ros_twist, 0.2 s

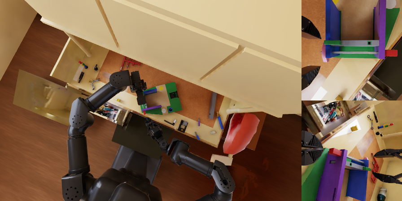R 393 60 85, 45 71 -54, 81 -58 -9, 0. L 561 190 126, -2 2 -100, -58 81 3, 56. Camera 413 46 1126, 11 4 -99, 38 -93 0

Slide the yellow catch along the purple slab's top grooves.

right_twist: {linear: {x: -0.014, y: -0.010, z: 0.001}, angular: {x: 0.00, y: 0.00, z: 0.00}}
right_gripper: {position: 0.000}
left_twist: {linear: {x: 0.002, y: -0.002, z: 0.047}, angular: {x: 0.00, y: 0.00, z: 0.00}}
left_gripper: {position: 0.053}
